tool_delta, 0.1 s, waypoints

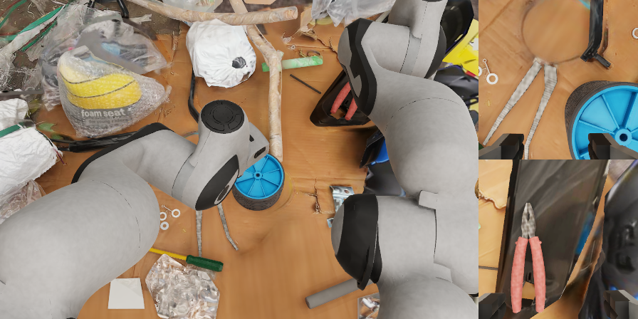R 341 816 579, 3 100 4, 88 -1 -48, 77. L -27 844 327, 0 100 0, 79 0 61, 50. Camera 973, 0 91 41, 100 0 0

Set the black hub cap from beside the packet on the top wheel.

R500500500500500500501 L576400523499500508499
